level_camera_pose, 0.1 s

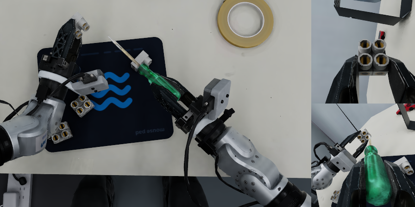R 33 618 120, -72 4 69, 57 60 56, 23. L -122 635 224, 29 -1 96, 12 99 -3, 32. Camera 728, 4 99 14, 100 -4 0
R508655280428504569557560556023 L469659306529499596512599497032

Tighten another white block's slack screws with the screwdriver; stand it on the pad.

R505656282428506569559557557000 L469657308529496596510599501000
